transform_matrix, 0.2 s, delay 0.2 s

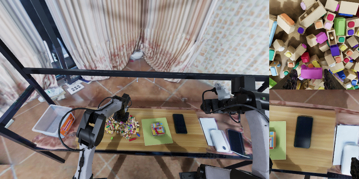R 273 -356 326, 49 0 -87, -1 -100 0, 94. L 371 125 29, -1 0 -100, -24 -97 0, 34. Camera -48 63 843, 67 -5 -74, -6 -100 1
right matrix: 0.870 -0.007 0.493 0.273 -0.008 -1.000 0.000 -0.356 0.493 -0.004 -0.870 0.326; gripper: 0.094
left matrix: 0.971 -0.238 -0.010 0.371 -0.238 -0.971 0.000 0.125 -0.010 0.003 -1.000 0.029; gripper: 0.034

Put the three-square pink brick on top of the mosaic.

left matrix: 0.971 -0.238 -0.014 0.370 -0.238 -0.971 0.002 0.125 -0.014 0.002 -1.000 0.029; gripper: 0.029
